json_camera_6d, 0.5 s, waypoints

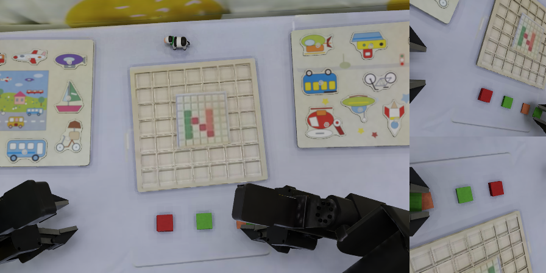R 77 129 785, -49 13 86, 16 -96 24, 24. L -218 125 757, 47 1 88, 38 90 -21, 35. Camera 837, 0 -23 -97
{"right": {"position": [0.077, 0.129, 0.785], "rotation": [-0.856, -0.255, -0.450, 0.159, -0.958, 0.240], "gripper": 0.024}, "left": {"position": [-0.218, 0.125, 0.757], "rotation": [0.797, -0.435, -0.418, 0.380, 0.900, -0.212], "gripper": 0.035}}

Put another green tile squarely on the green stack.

{"right": {"position": [0.029, 0.128, 0.783], "rotation": [-0.865, -0.071, -0.497, -0.052, -0.972, 0.230], "gripper": 0.017}, "left": {"position": [-0.218, 0.125, 0.757], "rotation": [0.798, -0.434, -0.419, 0.379, 0.901, -0.211], "gripper": 0.035}}
